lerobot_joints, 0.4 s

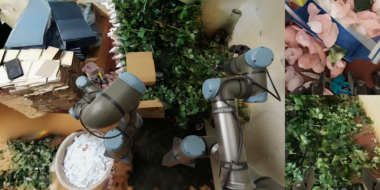R joints -72 -55 -111 -78 84 16, 360 -349 437, 48 -7 -87, -19 -98 -2, 87. L joints -23 -88 -141 -37 78 75, 362 414 57, 23 -8 -97, -35 -94 0, 47. Camera -169 49 1098, 48 3 -88, 7 -100 0
{"right_j1.pos": -72.3, "right_j2.pos": -54.6, "right_j3.pos": -110.8, "right_j4.pos": -77.5, "right_j5.pos": 83.7, "right_j6.pos": 15.6, "right_grip.pos": 100, "left_j1.pos": -22.9, "left_j2.pos": -88.0, "left_j3.pos": -140.7, "left_j4.pos": -37.3, "left_j5.pos": 77.9, "left_j6.pos": 75.3, "left_grip.pos": 54}

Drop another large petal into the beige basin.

{"right_j1.pos": -72.3, "right_j2.pos": -54.6, "right_j3.pos": -110.8, "right_j4.pos": -77.5, "right_j5.pos": 83.7, "right_j6.pos": 15.6, "right_grip.pos": 100, "left_j1.pos": -24.1, "left_j2.pos": -93.4, "left_j3.pos": -142.0, "left_j4.pos": -30.5, "left_j5.pos": 78.0, "left_j6.pos": 74.1, "left_grip.pos": 54}
